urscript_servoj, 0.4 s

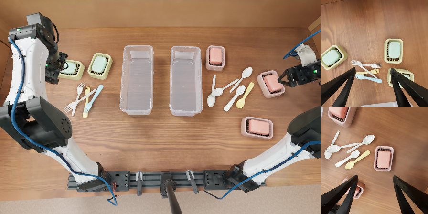R joints -36 120 114 -75 -15 -55, 375 -482 166, 26 11 -96, 33 -94 -2, 76. L joints 14 119 110 -72 -23 -63, 402 430 172, 5 41 -91, 99 -16 -2, 75. Camera 63 26 786, 30 -1 -95, -1 -100 0
servoj([-0.6354, 2.0931, 1.9923, -1.3131, -0.2565, -0.9619]) # right
rq_move(51) # right
servoj([0.2449, 2.0711, 1.9283, -1.2585, -0.3957, -1.0948]) # left
rq_move(52) # left

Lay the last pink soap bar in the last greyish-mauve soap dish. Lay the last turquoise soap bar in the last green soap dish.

servoj([-0.6369, 2.0620, 1.9703, -1.3047, -0.2573, -0.9641]) # right
servoj([0.2380, 2.0671, 1.9188, -1.2580, -0.3894, -1.1000]) # left
rq_move(50) # left
